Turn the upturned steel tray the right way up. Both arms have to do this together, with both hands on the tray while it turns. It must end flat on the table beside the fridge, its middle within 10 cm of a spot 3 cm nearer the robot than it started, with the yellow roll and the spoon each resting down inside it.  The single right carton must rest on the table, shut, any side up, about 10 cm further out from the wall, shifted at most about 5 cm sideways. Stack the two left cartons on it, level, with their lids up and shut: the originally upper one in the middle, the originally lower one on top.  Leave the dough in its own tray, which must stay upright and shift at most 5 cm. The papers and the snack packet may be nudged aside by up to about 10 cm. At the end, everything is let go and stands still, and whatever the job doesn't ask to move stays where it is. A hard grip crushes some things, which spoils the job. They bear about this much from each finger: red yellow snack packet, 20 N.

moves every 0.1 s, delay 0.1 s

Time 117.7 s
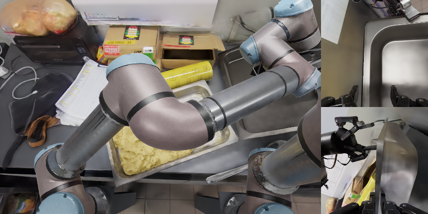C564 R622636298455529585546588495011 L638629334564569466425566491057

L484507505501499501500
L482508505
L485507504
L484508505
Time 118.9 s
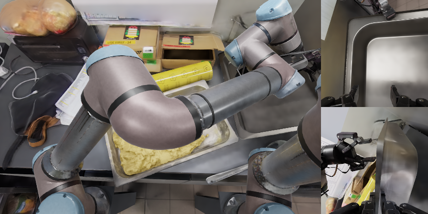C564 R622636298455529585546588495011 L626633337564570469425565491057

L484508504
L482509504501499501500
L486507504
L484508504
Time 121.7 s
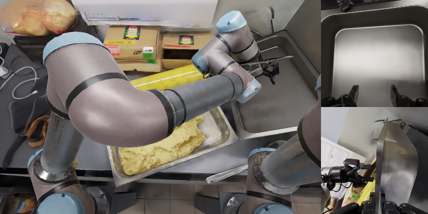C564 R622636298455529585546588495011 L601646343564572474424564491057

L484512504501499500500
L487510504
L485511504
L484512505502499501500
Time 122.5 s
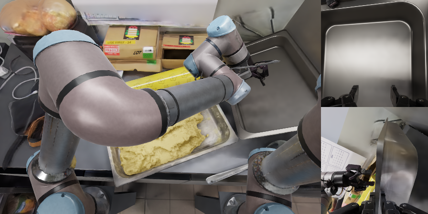C564 R622636298455529585546588495011 L595650345564573477424564492057

L485511504
L484512504
L487510503
L486511503501499500500
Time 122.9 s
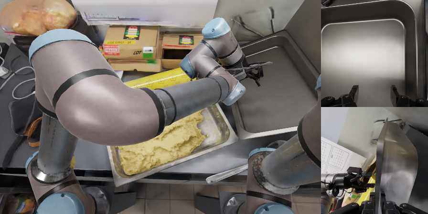C564 R622636298455529585546588495011 L591652345564573477424564492057

L485512504
L483513504
L481515505502499501500
L484512504
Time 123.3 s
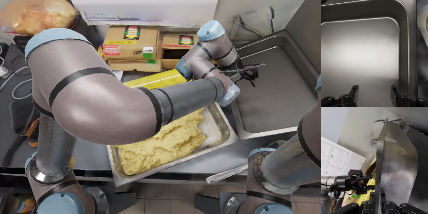C564 R622636298455529585546588495011 L588655346564573478424564492057

L484513504
L484513504
L487511504
L486511504
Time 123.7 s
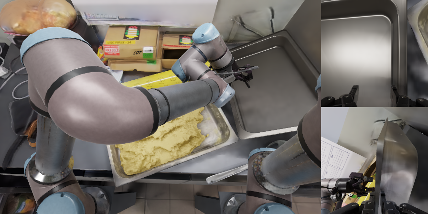C564 R622636298455529585546588495011 L584658347564574479423564492057

L486511504501499500500
L487510503
L487510503
L487510503
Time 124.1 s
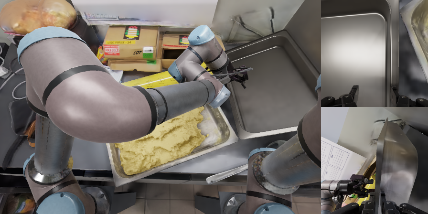C564 R622636298455529585546588495011 L581660348564574480423564492057

L488510503
L489509503
L490508503
L491508502501499501500
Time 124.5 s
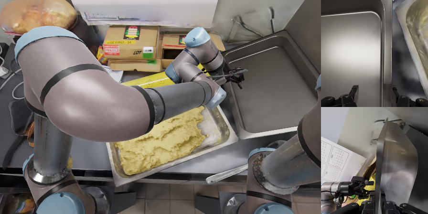C564 R622636298455529585546588495011 L578662349564574480423564492057

L491507502
L492507502
L493506502
L493506502
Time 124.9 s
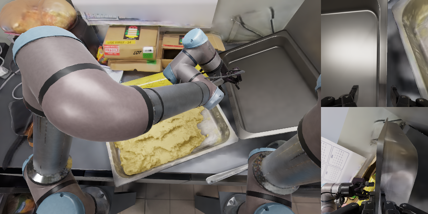C564 R622636298455529585546588495011 L576663349564575481423563492057

L494505501
L495505501
L495505501
L495505501
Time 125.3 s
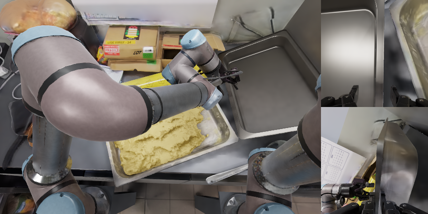C564 R622636298455529585546588495011 L575664349564575481423563492057

L495504501
L496504501
L496504501
L496504501
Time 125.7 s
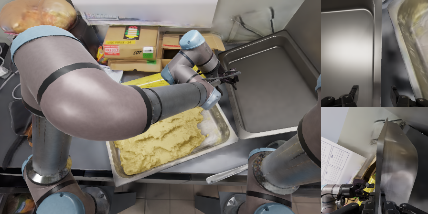C564 R622636298455529585546588495011 L574665349563575481423563492057

L496504501
L496504501
L496504501
L496504501
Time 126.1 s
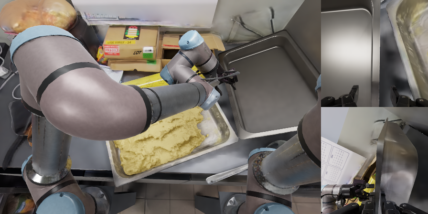C564 R622636298455529585546588495011 L574665350564575482423563492057

L496504501
L497504501
L498503500
L499503500
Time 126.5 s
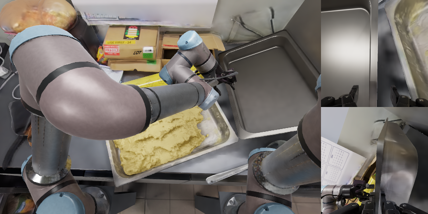C564 R622636298455529585546588495011 L573666350564575482423563492057

L500502500
L500502500
L500502500
L500502500
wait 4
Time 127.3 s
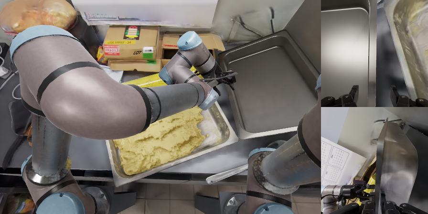C564 R622636298455529585546588495011 L572666350563575481423563492057

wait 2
L504501501500501502500
L507502501499502505500
L510503502499503507500
L509503501499503506500
L509505500499502504500
L508506499
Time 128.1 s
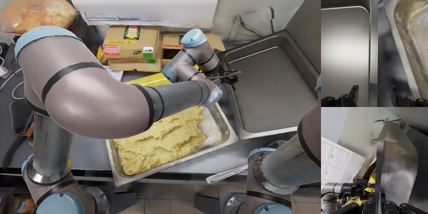C564 R622636298455529585546588495011 L574667351560578480420560493057

L508507498
L507507498
L506506498
L505505498
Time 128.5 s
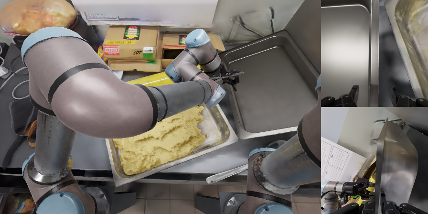C564 R622636298455529585546588495011 L576669350559578479419559493057

L505505498
L505505498
L505505498
L505505499
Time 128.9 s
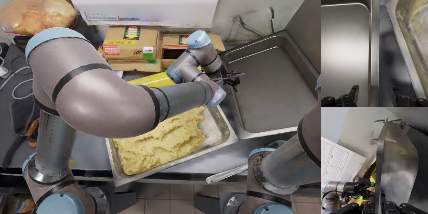C564 R622636298455529585546588495011 L577670350559578479419559493057

L504505499
L504504499
L503503499
L503503499
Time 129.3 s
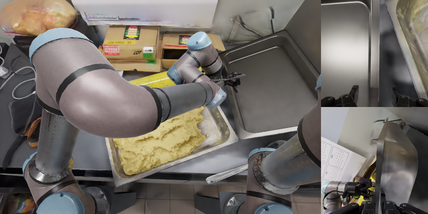C564 R622636298455529585546588495011 L578671350559578479419559493057

L503503499
L503503499
L504503499
L504503498
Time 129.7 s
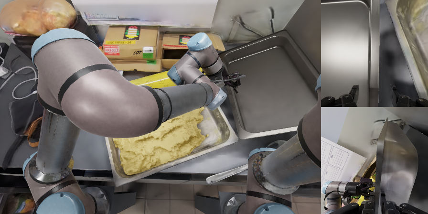C564 R622636298455529585546588495011 L578672350559578479419559493057

L504503498
L503503498
L503503499
L503503499
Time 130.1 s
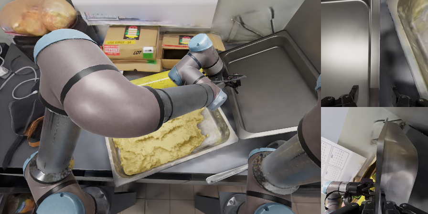C564 R622636298455529585546588495011 L579673349559578479419559493057

L503502499500500501460
L502501499500500501460
L502501499500500501460
hold
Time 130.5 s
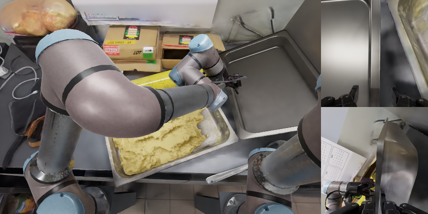C564 R622636298455529585546588495011 L579673349558578479419558493050

L501501499500500500460
L501500500500500500473
L500500500500500500481
L500500500500500500481
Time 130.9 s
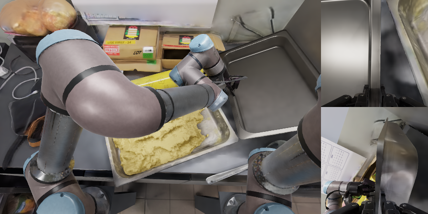C564 R622636298455529585546588495011 L579673349558579479419558493020

L500500500500500500481
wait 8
R502501502499505505490 L502500501501500501490
R505503504498510509490 L503500503501501502490
R510507505498515510490 L507501506502501503490
R514511505497517509490 L510502508502502504490
R513510504498514506490 L509502506501502504490
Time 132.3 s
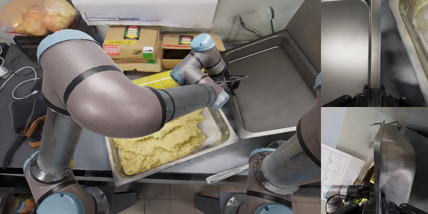C564 R623636299460527587541591491011 L580673350557580479418557494020

R514512504497515505490 L509502507502502505490
R514513504496516504490 L509502507502502505490
R511511503496513503490 L507502506501501504490
R512510506491513504514 L506501506501500505490
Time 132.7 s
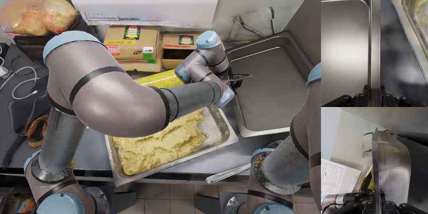C564 R626639300470528591535592483010 L582674352554582480416554496020

R512509508487513505510 L505501505501500506490
R513511509482514505512 L504500504501499507490
R513513510479514505512 L503501504501499508490
R514515510476514504509 L503500503501499508490
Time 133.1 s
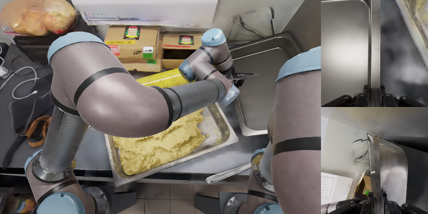C564 R629642302478536591529591471019 L584674353550585480414550496020

R514516509475514504500 L502500503502499508490
R513517509475514503507 L502501503502499508490
R513517508474513503506 L502501502502499508490
R512519507474513502505 L501501502501499508490
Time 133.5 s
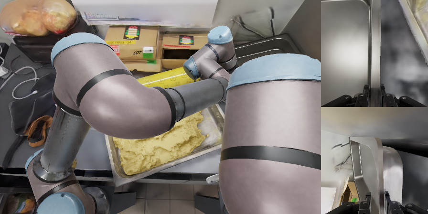C564 R632646304486554583521584449025 L584674354544588482410544496020

R511520506474512501500 L501501502501499507490
R509522505474512501500 L500502501501499507490
R508523505474511500500 L499502501502499507490
R506517504480509500500 L499502500501500506490
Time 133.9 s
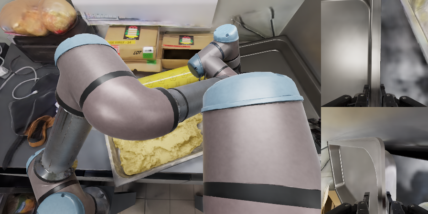C564 R635651305493571570514570430030 L584674355539591484408539496020

R506518501481508499500 L499501499501500505490
R506518498481507499500 L499501498501500505490
R505514498486505499500 L500501498501500504490
R505515497486505499470 L500501497501500504490
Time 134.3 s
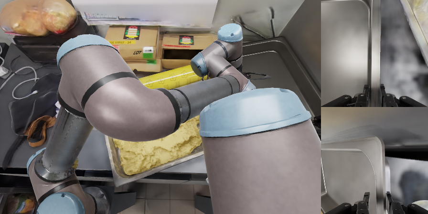C564 R636656305497582557509557418030 L584675355535593485406534496020

R505517496486505499470 L500502497502500505490
R504513497489504499470 L500501498501500504490
R504515497491503499490 L500502498502500504490
R503517497493503499480 L500504496502500504490
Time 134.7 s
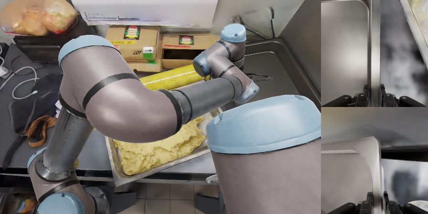C564 R637659304499588548506548412020 L584675355532594486405531496020

R502514498495502499480 L500503496502500503490
R502517498496502499479 L500504496502499503490
R501519498497502499490 L500505496503499503490
R501515499 L500504497502499503490
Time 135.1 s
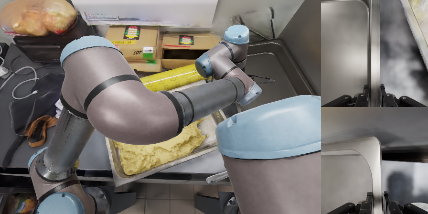C564 R638663303501590543504543410021 L584676354529595488404528496020

R501517499498501499490 L500505497503500503490
R501518499498501499490 L499505497503500503490
R500515499 L500504497502500503490
R501517499 L499504497502500503490
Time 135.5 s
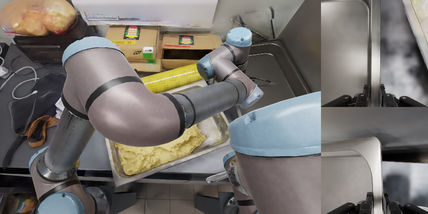C564 R638668303502591541503541409022 L584677354526596491403526497020

R501517499499502499490 L500504497503500503490
R500515500 L500504497502500503490
R500516500 L500504497503500503490
R500515500 L500505497503499503490
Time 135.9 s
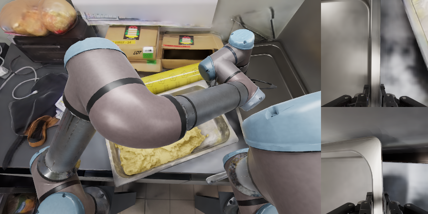C564 R638672302503592540503540408022 L584678354524597493403524497020

R500516500 L499505497502499503490
R500512500 L500504497
R500508501 L500503497
R500505501 L500502497
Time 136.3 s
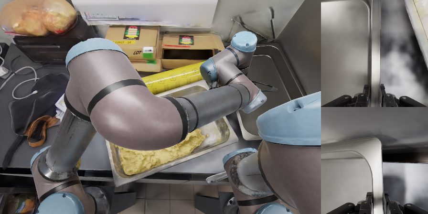C564 R639675302504592539502539408022 L583679354521598495402521497020

R500503501500500500522 L500501497
R500501501500500500522 L500501497
R499501501500500500522 L500501497
R499500501500500500522 L500501497
